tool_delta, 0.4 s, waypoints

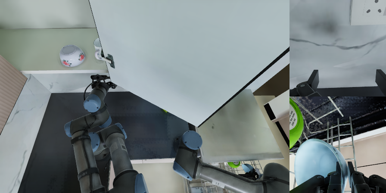R 881 1288 59, 65 34 68, 48 -88 -2, 12. L -247 753 564, 0 52 86, 100 0 0, 88. Camera 1069, 0 86 50, 100 0 0

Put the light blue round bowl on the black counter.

R500500481503498500488 L500500500500500500501
